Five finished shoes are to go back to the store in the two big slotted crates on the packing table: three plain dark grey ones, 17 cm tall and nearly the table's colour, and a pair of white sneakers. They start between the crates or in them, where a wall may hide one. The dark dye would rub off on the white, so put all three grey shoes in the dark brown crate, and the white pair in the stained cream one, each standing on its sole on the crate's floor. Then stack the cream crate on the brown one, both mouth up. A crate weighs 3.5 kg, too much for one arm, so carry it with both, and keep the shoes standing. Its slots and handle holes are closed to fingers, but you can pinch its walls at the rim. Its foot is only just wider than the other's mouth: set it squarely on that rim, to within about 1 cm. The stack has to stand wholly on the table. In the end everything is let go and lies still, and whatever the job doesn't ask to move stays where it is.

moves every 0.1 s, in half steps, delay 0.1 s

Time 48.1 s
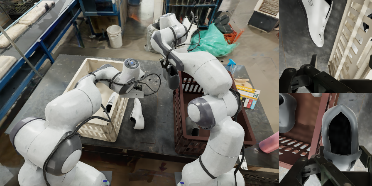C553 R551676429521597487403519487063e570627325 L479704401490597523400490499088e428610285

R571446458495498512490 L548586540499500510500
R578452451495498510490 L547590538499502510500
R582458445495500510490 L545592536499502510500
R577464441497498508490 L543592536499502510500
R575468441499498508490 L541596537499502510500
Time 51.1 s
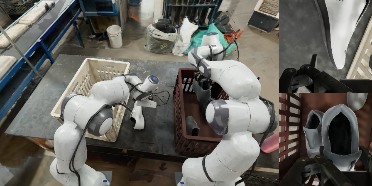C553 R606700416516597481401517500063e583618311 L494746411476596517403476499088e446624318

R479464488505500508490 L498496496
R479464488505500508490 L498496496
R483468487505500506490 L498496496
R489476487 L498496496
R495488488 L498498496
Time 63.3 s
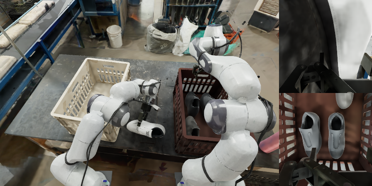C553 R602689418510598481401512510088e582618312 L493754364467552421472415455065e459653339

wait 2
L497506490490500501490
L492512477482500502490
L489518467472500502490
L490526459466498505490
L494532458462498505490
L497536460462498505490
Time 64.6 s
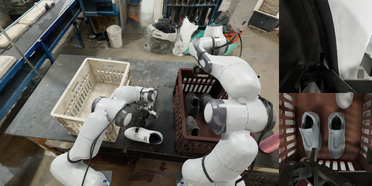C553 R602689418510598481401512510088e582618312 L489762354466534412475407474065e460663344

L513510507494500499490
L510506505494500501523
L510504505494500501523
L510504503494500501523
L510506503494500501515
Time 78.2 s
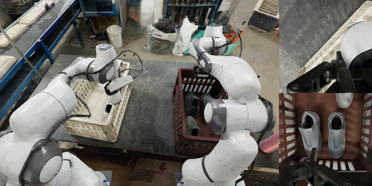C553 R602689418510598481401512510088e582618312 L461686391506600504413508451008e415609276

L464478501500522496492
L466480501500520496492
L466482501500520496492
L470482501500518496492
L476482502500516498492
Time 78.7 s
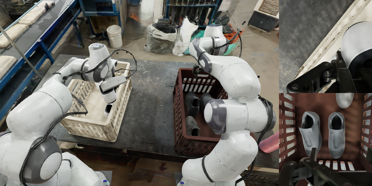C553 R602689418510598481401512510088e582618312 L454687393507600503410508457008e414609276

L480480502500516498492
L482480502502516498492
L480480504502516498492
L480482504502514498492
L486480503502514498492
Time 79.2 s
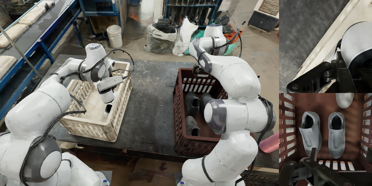C553 R602689418510598481401512510088e582618312 L450688393508600503409508459008e414609276

L492480503502512498492
L496478502502512498492
L498478502502512498492
L498478502502512498492
L498478502502512498492
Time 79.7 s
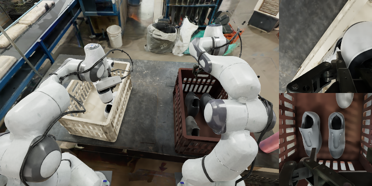C553 R602689418510598481401512510088e582618312 L449688393508600503409508460008e414609276

L498478502502510498492
L502478500502506498492
L504482498
L507488493
L507494493
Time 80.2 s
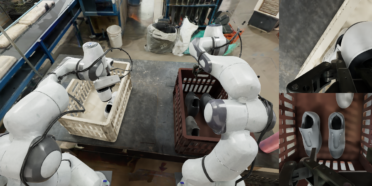C553 R602689418510598481401512510088e582618312 L448686394508600504407509464008e414609276

L505500494
L504502498
hold
hold
hold
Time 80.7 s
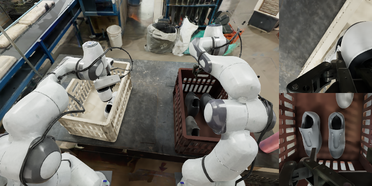C553 R602689418510598481401512510088e582618312 L449685394509600503407509464008e414609275

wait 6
L477522508498506500492
L455540516498512500492
L436554524498514500492
L434572530500516500492
L441582535502516500492
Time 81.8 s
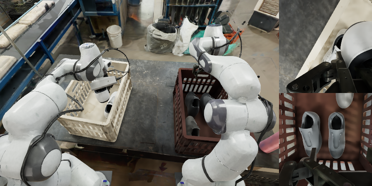C553 R602689418510598481401512510088e582618312 L443689394509600501405509470008e414609276

L451588534502516500492
R470502501502500500482 L457590532502518500492
R440504501504500500482 L457592532502518500492
R416504503506500499482 L457590532502518500492
R402506503512500499500 L457590532502516500492
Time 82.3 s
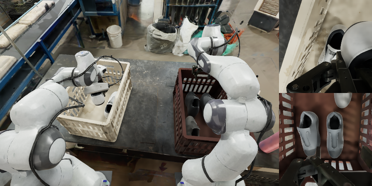C553 R598689419510598482401512510072e581618312 L433704398510600500402510481008e415609282

R398508499516502501500 L455590532502516500492
R403508494518502500500 L454588530502516500492
R404506486518502500500 L452590530502518500492
R404504482520502502500 L452592530502518500492
R406504482520504502500 L452590530502518502492
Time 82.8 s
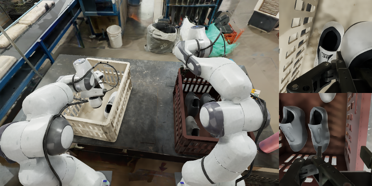C553 R579691422512599488401513510070e577617310 L425719401512599499401511492008e418610290

R406504482520504504500 L451592532502516502492
R404504482520504504500 L451592532504518502492
R406504482518502504500 L450590530504518502492
R404506482518504504500 L448590531502518504492
R404506484520504504500 L446590531502516504492
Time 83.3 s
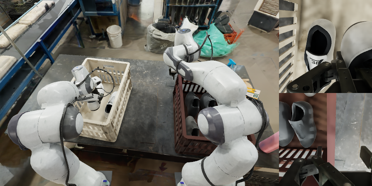C553 R561691423512599498402513512070e573615306 L417735404513599498401513504008e422613301

R408504484520504504500 L447588533502516504492
R410504484520502502500 L447588537502518504492
R412504484520502502500 L445590539502518504492
R416502485520502500500 L449588539502518504492
R417502489520502500500 L463578533502512504492
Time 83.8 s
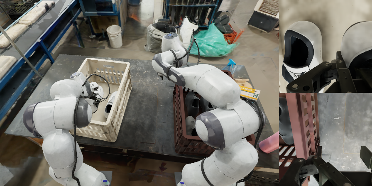C553 R542693423510599508401509514070e569614303 L408750406514599497402514515008e425618313

R419502491520502498500 L476566528502508504492
R421502491520502498500 L490554523
R419504493520502498500 L496544520
R417506495522502498500 L498538518
R418508499520502500500 L495536516
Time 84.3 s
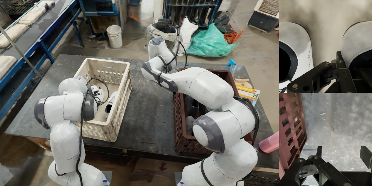C553 R524693423510598517401508515070e566614302 L405761408513599496403514519008e427623323

R416510501520502500500 L493530515
R412512504520502500500 L491526515
R412514506518502500500 L491522515
R408514508518502502500 L493518515
R407512510518500502500 L493514515
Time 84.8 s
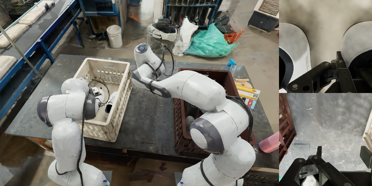C553 R507694422512595527402507517070e563615303 L405766408513599496403514519008e427625325

R407508514518500502500 L493512515
R435504514512500503500 L493510515502500502540
R461504513508500503500 L493510515502500502540
R485500513506500503500 L493510515502500502540
R497500514 L495512510502500504532
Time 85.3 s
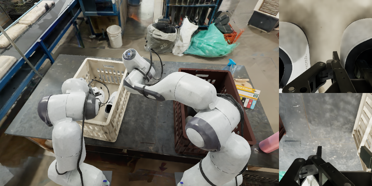C553 R494695422512593534402506518070e560616306 L405766409513599497403514519028e427625326

R499498510 L495514506502500504519
R501500510 L496512502500500502506
R501500508 L498508500
R504502504
R504504502
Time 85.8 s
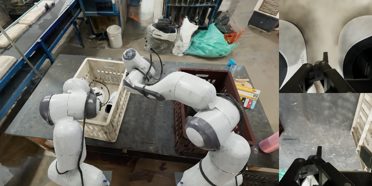C553 R493694424511593536402504518070e560617306 L404768410512599497403512519053e427626327

R504504498 L500496500
R502504496 L502496500
R501502494 L502496498
R502500496 L502496498
R502498496 L496468498504500500500
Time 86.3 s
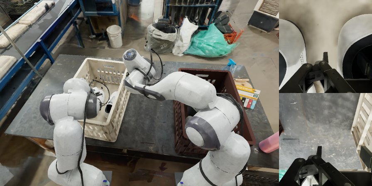C553 R494695424510593536402504518070e560617306 L404768411512599497403512519053e427626327

R502498496 L492438499508500499500
R502496496 L488412499512500499500
R472498498504500500500 L483392493516500501516
R442500499508500499500 L481382484518500500516
R418502501512502501500 L482386473518500500515
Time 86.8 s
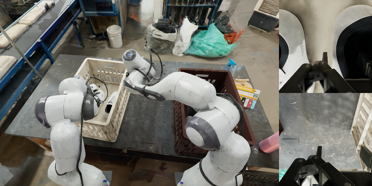C553 R493695424511592537402504518070e559617306 L402758414512599504403511519061e426623322

R398508505512500501500 L483390469518500500500
R391510512512500501500 L483394469518500502500
R391510518512500503500 L485398471518500502500
R391510521512502503500 L484398473518498502500
R392510523512502501500 L484400473520498502500
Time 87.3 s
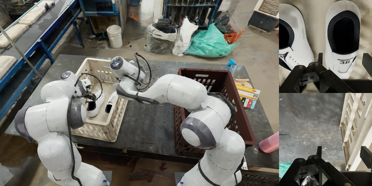C553 R477695422511588546402502518070e555619309 L397739415513598517403509521069e421615308

R396510523512502501500 L484402473518496502500
R425508521508502499500 L482402473520496500500
R460506520 L480402474520494500500
R486502519 L476404476518494500500
R499498516500504496500 L470408475518494500500
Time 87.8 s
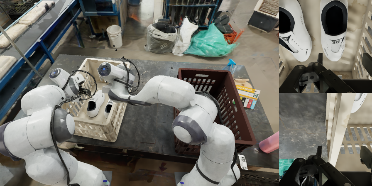C553 R461697423508585552402498517070e549624314 L392721415512595530403506522069e416611293

R503498512498504496500 L464410477518496500500
R501500508497504494500 L462416477518496500500
R497502506 L450424478518496500500
R494504505 L442432479520498500500
R494506503 L440442481518500502500
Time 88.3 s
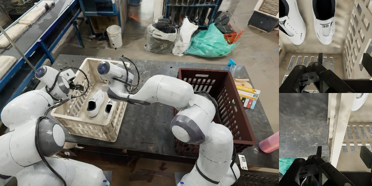C553 R462696425511585552402500520070e547625315 L384705415512590542402504519069e412609282

R498504502 L456458482514502501500
L465474485512502501500
R504498500 L469484491512502499500
R504496498 L471490494510500499500
R504496498 L475494494510500497500
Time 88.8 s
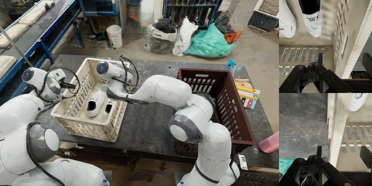C553 R461697426511585551402500520070e546626316 L373698414510586549402500519069e410610277

R504498496 L484494495508500497500
R504498496 L490494497508502497500
R504498496 L494494501508502497500
R504498496 L496492500508502497500
R504498496 L494492501506502497500
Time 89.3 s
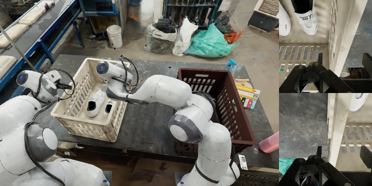C553 R461697426511585551402501519070e546626316 L367698413510584553402500519069e409610277

R504498496 L496494500506502497500
R504498496 L500494502
R504498496 L506494503
R504498496 L510494503
R504498496 L512494503
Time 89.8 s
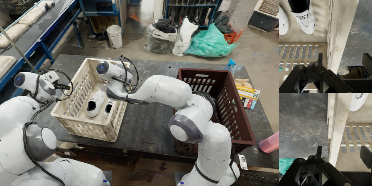C553 R461697426511585551402501519070e546626316 L365697413510583554402499519069e408610277

R504500496 L512494503
R504502496 L510494503
R502504496 L510494501
R502504498 L508494499
L506496497
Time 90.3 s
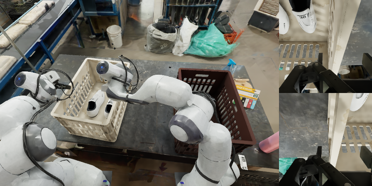C553 R462696425511585551402501519070e546626316 L366697414510583555402499519069e408610277

L504496496
L502500496
L504502496
L504504496
L504506496
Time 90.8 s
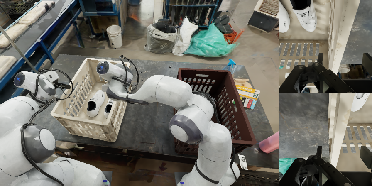C553 R462697425511585551402501520070e547626316 L366696414511582556402500519069e407610276

L504504498
hold
hold
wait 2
R496530500 L500530500
R494560503 L498560502
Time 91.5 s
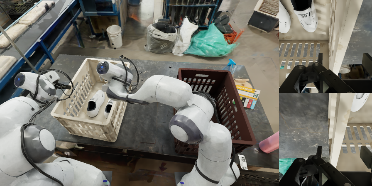C553 R462697425511585551402501520070e547626316 L367697413511583555402500520069e407610276

R494562505 L496562502
R495572516 L491574511
R496570526 L488572519497498506500
R495568533506502503500 L484570527497498506500
R493556533506502503500 L482560528495498508500
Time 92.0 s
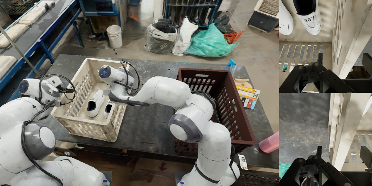C553 R462707424510587549402502518070e546627317 L369706413515581557402504521069e407610279

R493546535508502501500 L481552530495498510500
R493538535508502501500 L479542530495498510500
R491528533508504499500 L477528530497498508500
R491522531508504499470 L474520528497498508470
R490518529508504499470 L474516526497498508470
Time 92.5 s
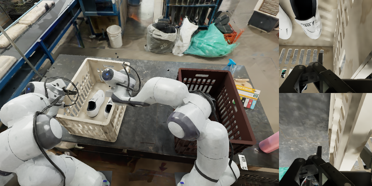C553 R463714426510587548402501518070e546629319 L370714415515581556402503520068e409610286

R488512529508502501470 L476512522497498508472
R488510529508502501485 L478510520497498508489
R488510527508502501500 L485510517497500506500
R488510527508502499500 L483510516497500506500
R488510525508502499473 L483510516497500506473
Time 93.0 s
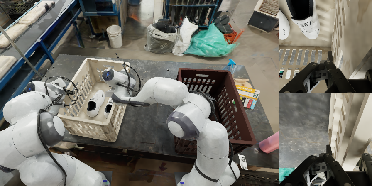C553 R463714426509587548402501518040e546629320 L369714416513581557402502520039e410610288

R488510525508502499473 L483510516497500506473
R488510523508502501473 L485510515497498506475
R492508519504502500488 L495510512496500502492
R501508514 L506508505e507500511
R501508512 L506508505
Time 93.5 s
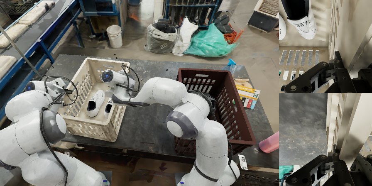C553 R462714428509586551402499518015e545630320 L367714417512582557402500519014e411611290

R501508510 L506508503
R501508510 L506508503
R501508510 L506508503
R501508510 L506508503
R501508510 L506508503
R501508510502502498485 L506508503496500500486
R501508510502502498485 L506508503496500500486
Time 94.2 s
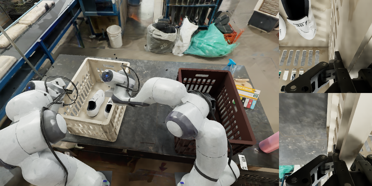C553 R462714428509585551402500518015e545630321 L367714417511582557402500519014e411611290

R501508510500502498485 L506508501496500500486
R501508508 L506508501
R501508508 L506508499
R501508506 L506508499
R501508506 L508508499
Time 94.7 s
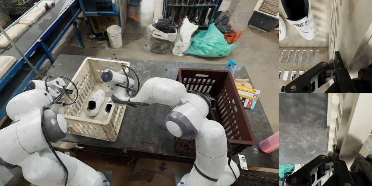C553 R462714429510585552402500519015e545630321 L367714418511582557402500520014e411611291

R501508506 L506508499
R501508506 L506508499
R501500506 L506500499
R501492506 L506492499
R501486506 L506486499
R503480506 L506480499
R501480506 L506478499
R501480506 L508478499
R501480506 L508478499
